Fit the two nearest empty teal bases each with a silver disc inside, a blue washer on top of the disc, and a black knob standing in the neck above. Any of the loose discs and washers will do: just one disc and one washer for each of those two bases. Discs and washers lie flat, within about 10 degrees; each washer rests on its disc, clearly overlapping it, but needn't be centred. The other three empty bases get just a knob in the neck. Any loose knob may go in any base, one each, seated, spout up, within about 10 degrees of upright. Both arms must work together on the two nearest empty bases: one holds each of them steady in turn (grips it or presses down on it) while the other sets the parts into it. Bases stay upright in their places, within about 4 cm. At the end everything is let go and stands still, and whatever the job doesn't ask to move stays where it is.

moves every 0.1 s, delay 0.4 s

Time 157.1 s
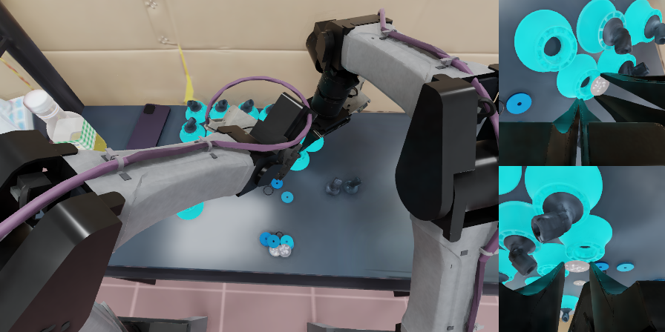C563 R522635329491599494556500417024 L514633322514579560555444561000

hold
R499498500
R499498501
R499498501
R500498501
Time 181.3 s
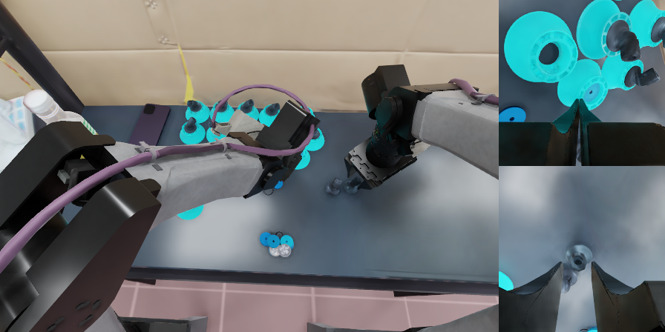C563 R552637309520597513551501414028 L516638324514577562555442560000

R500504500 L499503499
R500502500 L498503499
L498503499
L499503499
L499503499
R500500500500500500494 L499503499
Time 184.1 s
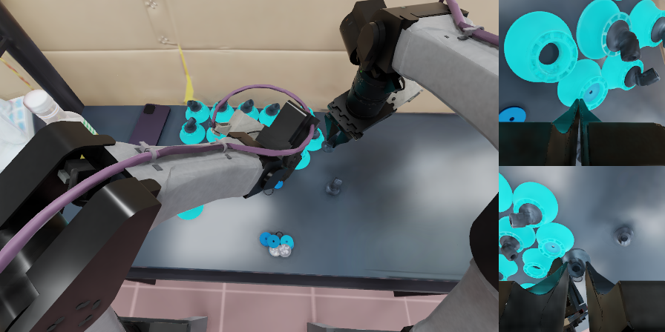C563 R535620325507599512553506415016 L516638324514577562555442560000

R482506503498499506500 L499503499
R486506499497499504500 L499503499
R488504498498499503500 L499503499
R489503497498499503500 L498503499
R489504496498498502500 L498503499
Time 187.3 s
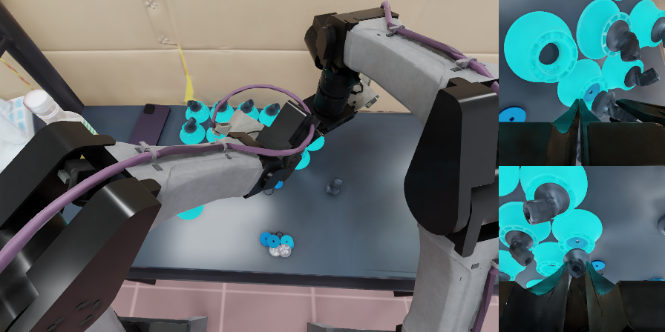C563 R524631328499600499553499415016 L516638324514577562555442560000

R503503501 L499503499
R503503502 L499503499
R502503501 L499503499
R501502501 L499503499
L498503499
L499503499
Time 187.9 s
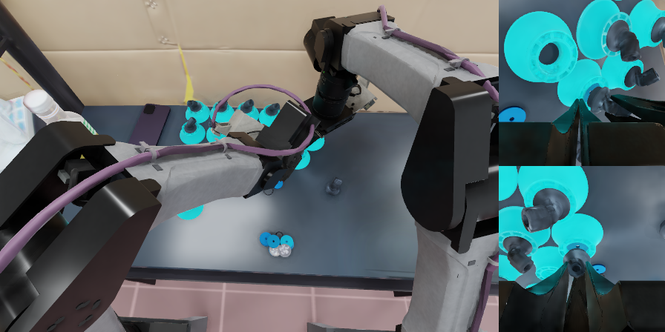C563 R524633328499600498553499415016 L516638324514577562555442560000

L499503499
R503501502500501500500 L499503499
R505502503 L498503499
R505504503 L498503499
R505504503500501499500 L499503499
R505503503 L499503499
R505503503 L499503499
R505503503 L499503499
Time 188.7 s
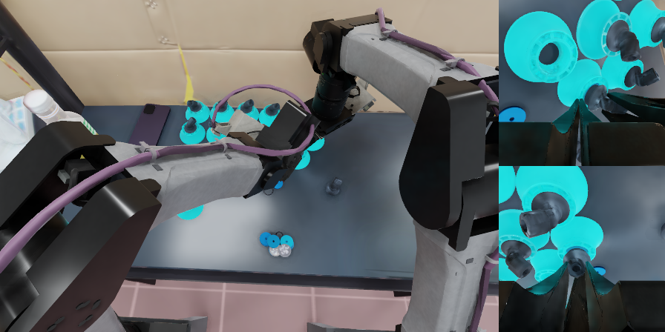C563 R524634328500600498553498415016 L516638324514577562555442560000

R504502502 L499503499
R504502503 L499503499
R504502502 L498503499
R503501502 L499503499
R503501502 L499503499
R503501502 L499503499
R503501502 L499503499
R502501502 L499503499
R502501501 L499502499
L499503499
L499503499
R501501500500500500521 L499503499
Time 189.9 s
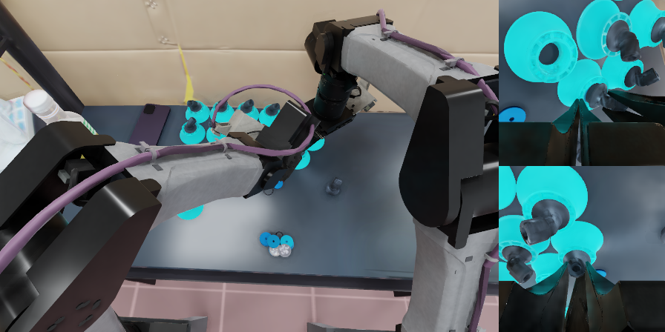C563 R525635329500600498552498415016 L516638324514577562555442560000

R501501500500500500521 L499503499
R500499499500500500514 L499503499
R496493499 L499502499
R495492499 L499502499
R495492499 L499502499
R495492499 L499502499
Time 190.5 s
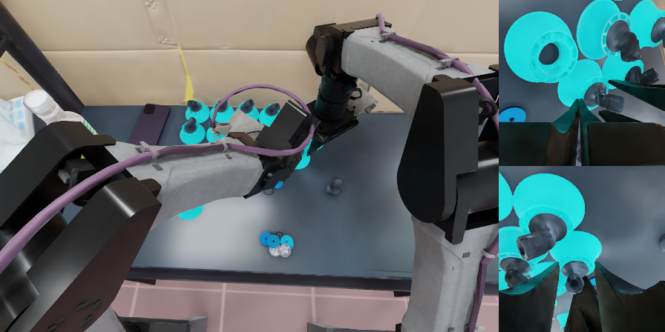C563 R527637329502600496551496414036 L516638324514577562555442561000

R495492500 L499502499
R496492500 L501487501502501498500
R497493501 L502472503504501495500
R497493501 L504458505507501493500
R497494501 L504456505507501493500
R497482504504500502500 L498455502507501493500
R496470508508500503500 L491459498506501494500
R496462511511500503500 L487464495505501495500
R489468502509499502500 L479467490504501496500
R482479493505498501500 L472470486503502497500
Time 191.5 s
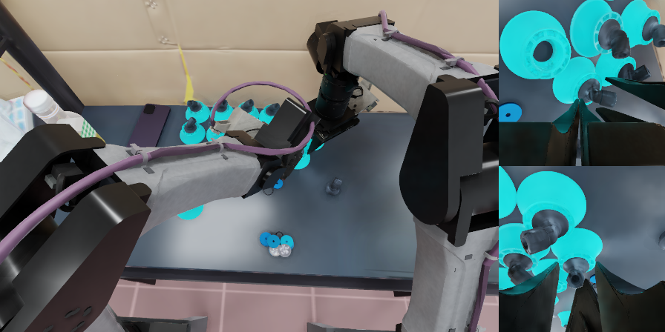C563 R526635330500600498551498414036 L516634324515576564553440559000

R478491486 L471472485503502497500
R472502479498498500500 L471473484504503496500
R469506476497499500500 L471475482503504496500
R466506476498500501500 L471477482503504496500
R464505478499500501500 L471477482504505496500
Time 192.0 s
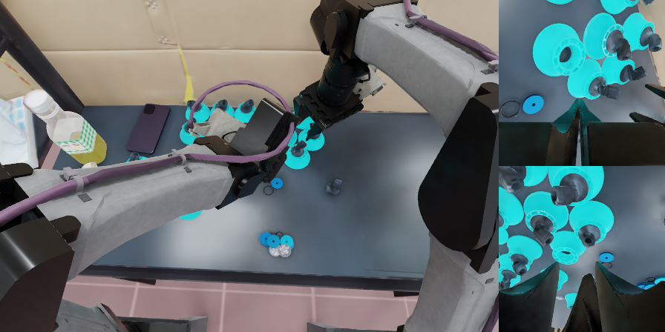C563 R523623331497599510554510416036 L507630320513575564552440560000

R463505477 L471479480503505497500
R464507477499501501500 L471480480503505497500
R464509477499501501500 L472483481503505497500
R465510477499501501500 L472486481502506498500
R469509480 L476489482501506498500
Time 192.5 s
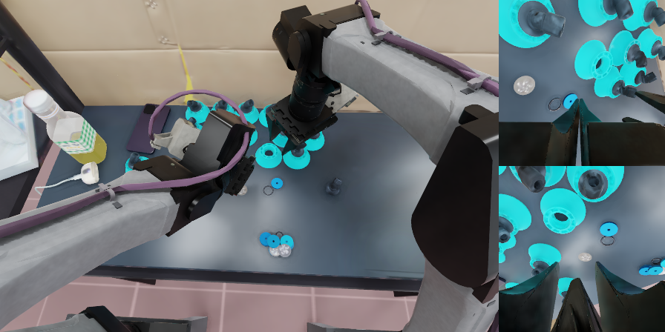C563 R508622320495600509559510420036 L489627312511576564552440561000

R477518483497502499500 L485489486501506498500
R486525488496502498500 L492489489502506497500
R492530490495502497500 L496490492502506497500
R495532490494502496500 L497490493502505497500
R497530491493502496500 L501489495502505497500
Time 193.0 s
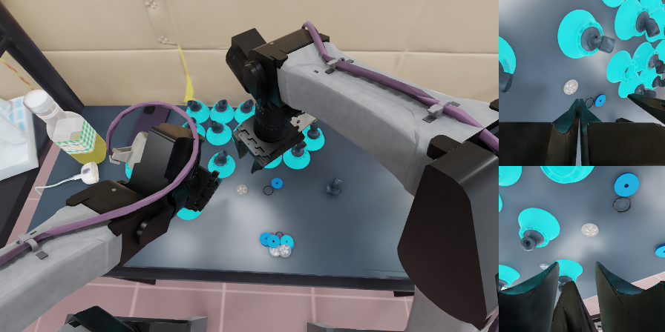C563 R493624312493599509561512422036 L476627305509577563553443563000

R500533492493502495500 L503490496502505497500
R502534493493502495500 L505490498503504497500
R503534493493502495500 L505491498502504497500
R503534493493501495500 L504492498502504497500
R503533493494501495500 L505492499502504497500
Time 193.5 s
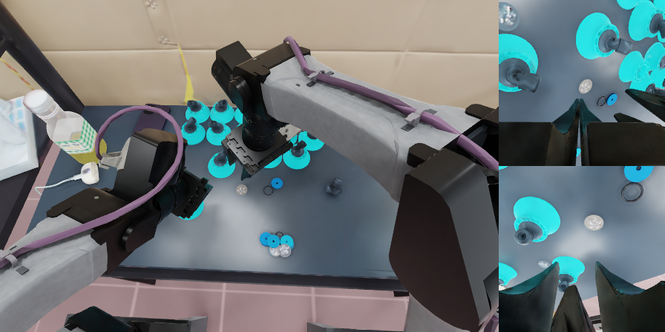C563 R490627311493599509561511422036 L473628302510579561554445563000

R503532493494501495500 L504493498501503497500
R503532493493501495500 L504494498501503497500
R503529493494501496500 L504494499501503497500
R503526493494501496500 L505493499502503497500
R503523493495501496500 L505493499502503497500
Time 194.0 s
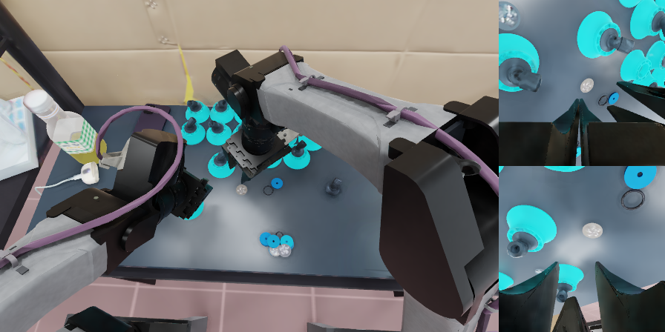C563 R490631310494600507561509421036 L473628302510579560555445563000

R503522493495501496500 L505492499502503497500
R503522493495501496500 L505491499502503497500
R503522493495501496500 L504492500502503497500
R503519494496501497500 L503492500502502498500
R502512497497501498500 L502494500
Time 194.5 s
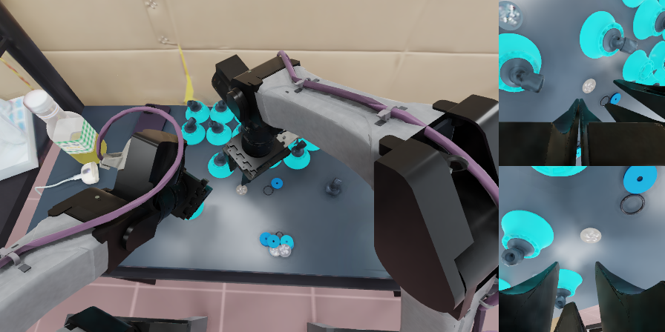C563 R490633310494600506561508421036 L473629302510580560555446564000

R501504500 L501496500
hold
hold
R499499502
R499499502
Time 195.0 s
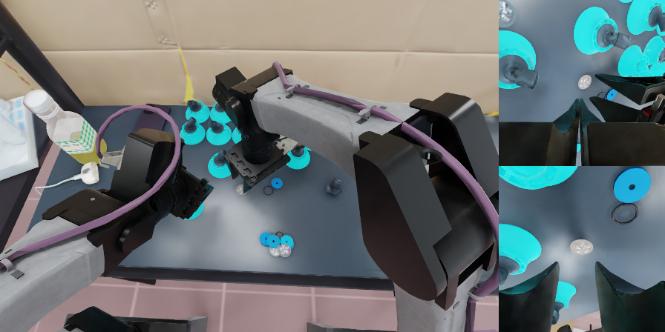C563 R491639308498600502561503421036 L473627302513578561555443562000

R499499502
R499498502 L501499501
R499498502 L501498502
R499498502 L500499502
R499498502 L500499502
R499498502 L501499501
R499498502 L501499501
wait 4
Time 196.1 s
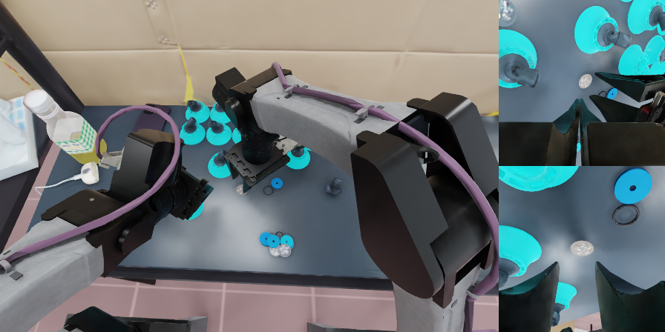C563 R491639309497600502560503420036 L473627301513579560555444562000

hold
R501505499499500499500
R502509498
R502512497498500498500
R503511496497500498500
R503512496497500498500
R502511497
R502510497498500498500
R502509497
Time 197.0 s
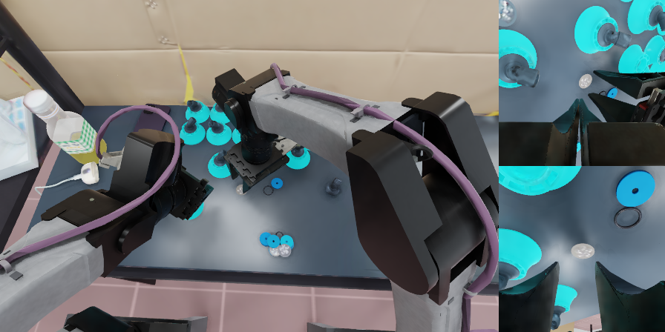C563 R491640309498600501561502420036 L473627301513579560555444562000

R502507498
R501504498
R501503499
R501503499
R501503499
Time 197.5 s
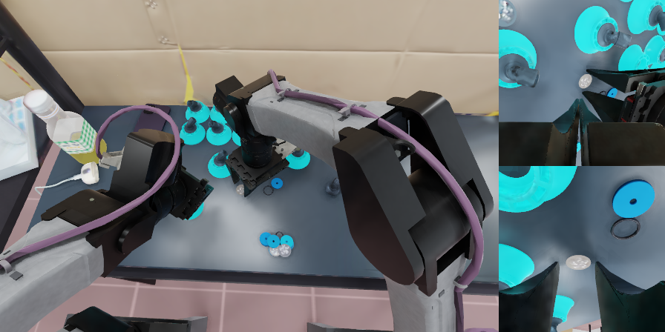C563 R491644308500600498561498420036 L473627301513579560555444562000

R501503499
R501503499
R502502498
R502502498
R502502498
R502502498
R502502498
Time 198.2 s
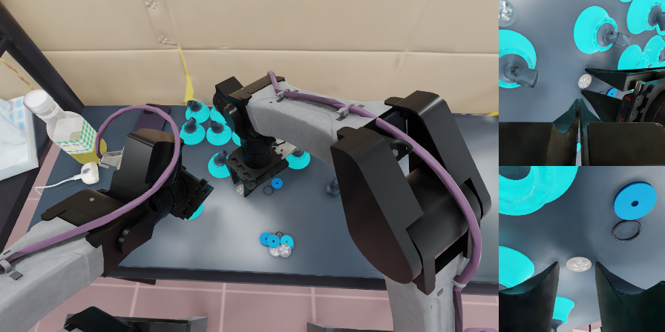C563 R491645308500600498560498420036 L473627302513579561555444562000

R502502498
R501501498
R501501498
R501501498
R501501498
R501501498
R501501498
R501501498499500500495
R501501498499500500495
R501501498499500500492
R501501498499500500492
R501501498499500499492
R501501498499500499492
R501501499499500499492
R501501499500500499492
R501501499500500499495
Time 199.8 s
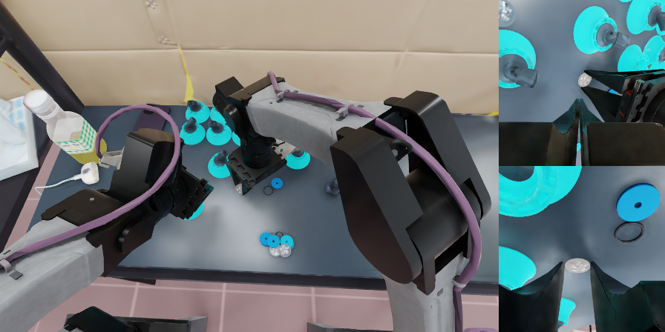C563 R491645308500600499560499420024 L473627302513579561555444562000

R501501499499500499506
R499487504503500501500
R496472509506500504500
R494459513509500506500
R494459514510500506500
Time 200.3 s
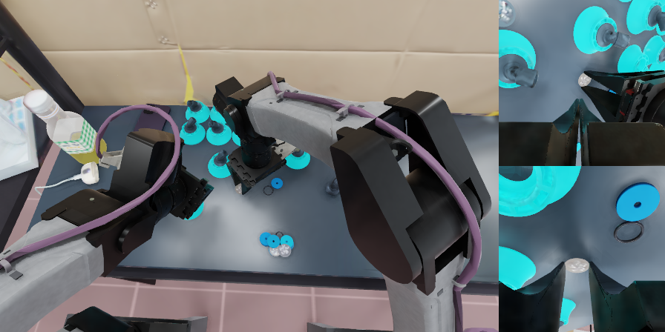C563 R491645308500600499560499420023 L473627302513579561555444562000

R502454524509501505500
R511455531507503504500
R510459533507502504500
R516461540508503504500 L506497507501500499500
R520462539507502503500 L513494513502500499500
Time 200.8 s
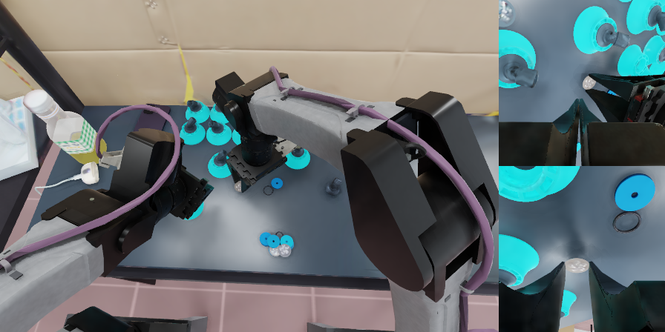C563 R491640308499600500560501420023 L473627302513579561555444562000

R523463543507502503500 L517492518
R517473535506500502500 L513495511
R516481530505500502500 L517499515
R516483528504500501500 L523502519
R519481532504501501500 L529503525
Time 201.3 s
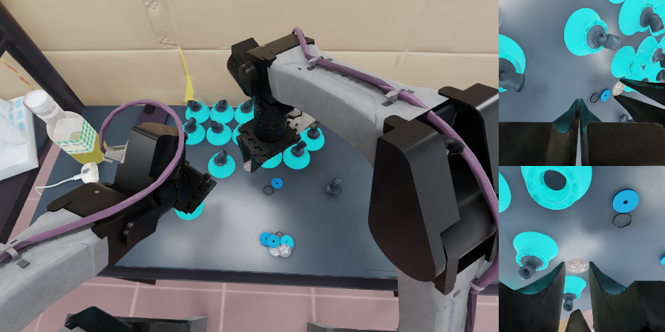C563 R498628319498600503555504417023 L477625305515578561555442560000

R517492527503501501500 L529503526500498502500
R513505519501500500500 L529503527500498502500
R508514511498499499500 L529503526500498502500
R505510510 L519503517501497502500
R504509511501499500500 L515507514501497502500
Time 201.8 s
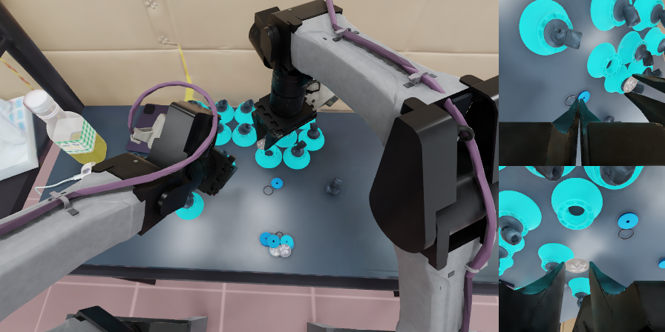C563 R505625327498600503553504415023 L488626314516578561556442560000

R504507512502500501500 L512510513500497502500
R505508510501500501500 L512512513500498502500
R505506508 L505514505499498503500
R505502507 L500514500499498503500
R504499507 L497514498499498503500
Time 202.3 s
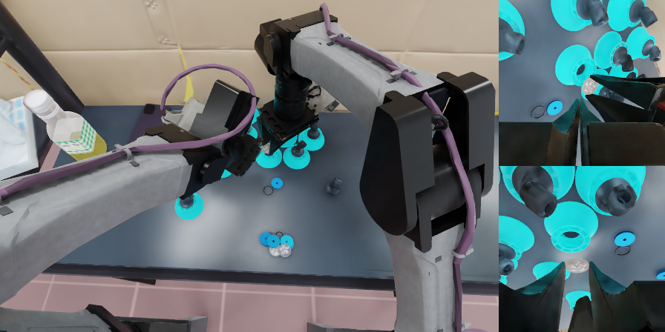C563 R506632327501600498554498416023 L498627322516578561556442560000

R504498508 L496514497500498503500
R504498508 L495516495499498503500
R504497508 L493519492498499504500
R503497507 L491523489496499504500
R501497506 L490524487496499505500
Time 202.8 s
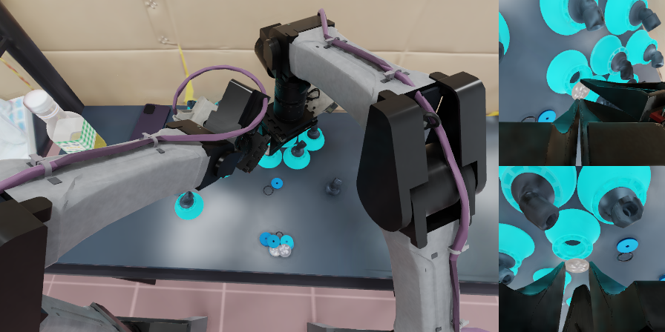C563 R506634327501600497553497416023 L500630325515578561556442560000

R498496505 L490523487496499505500
R498496504 L490520488496499505500
R498496503 L491518489496499504500
R498497502 L491518489496499504500
R499498501 L491518489496499504500
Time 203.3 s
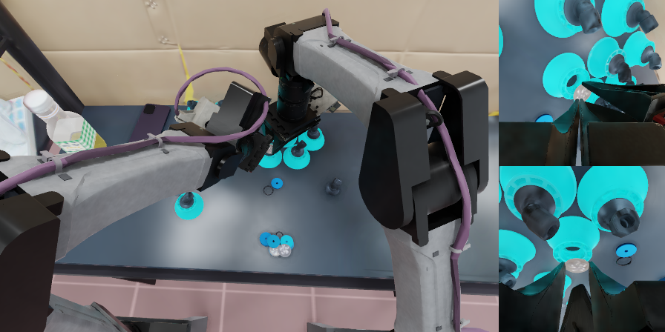C563 R508635328501600497554497416023 L501631325516577561555442559000

L491517489496499504500
L492514491497499504500
L495508495499499503500
L497504497
L499502498
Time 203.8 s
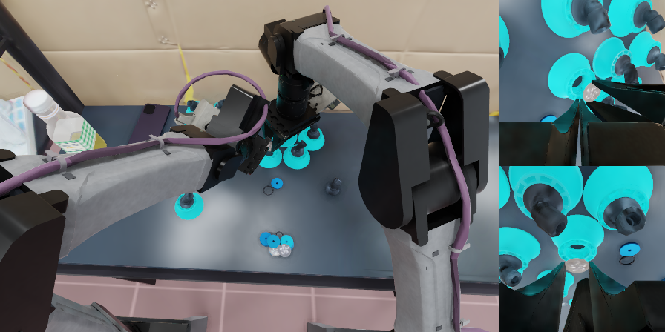C563 R507634329500600499554499416023 L500634324514579560556444561000

hold
hold
hold
hold
R500504500 L501500503501500499500
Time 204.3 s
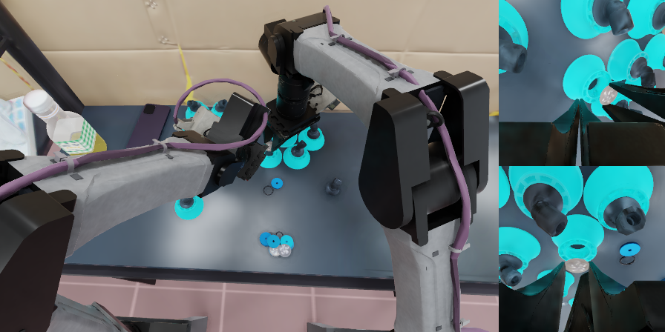C563 R507634329500600498554499416023 L498636323512580559557446561000

R500507501499500499500 L503500506502500498500
R500507500 L503500506
R500510499 L502502505
R500510499498500499500 L502502506501500498500
R500508499 L502501506
R500507499 L501503504
R500503500 L500505503500500500500
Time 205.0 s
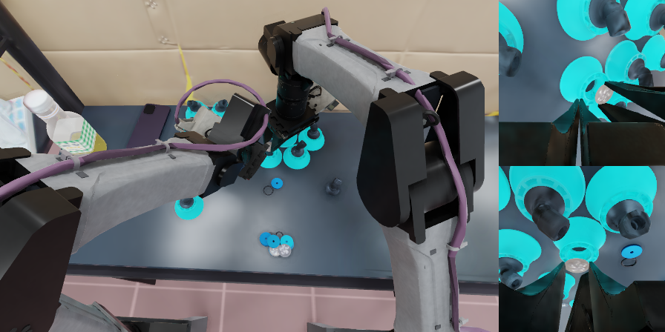C563 R507635329500600498554498416023 L499636323512579560557445561000

L499507501
L499504501
L499503501
L498503501
L498503501
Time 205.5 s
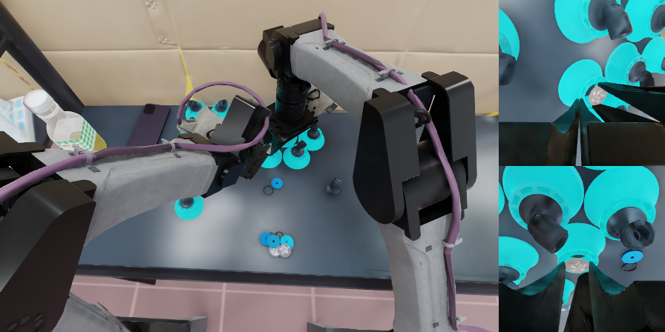C563 R507637329501600496554497416023 L500638325513578561556444560000

L498503501
L498503501
L498503500
L499503499
L499503499
L499503499
L499503499
